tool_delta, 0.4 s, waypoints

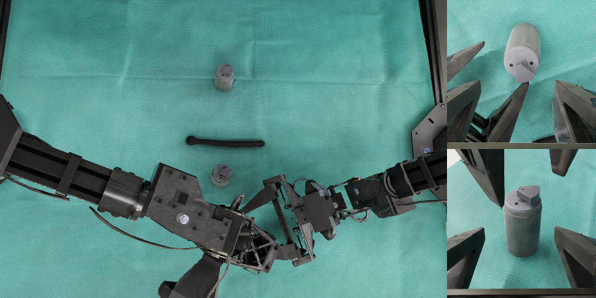R 70 749 14, -93 20 -32, -33 -1 94, 58. L 42 699 11, 7 100 -1, -89 7 45, 62. Camera 794, 5 98 22, 100 -5 0

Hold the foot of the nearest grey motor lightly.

R478504500499494501499 L502500503499500501499
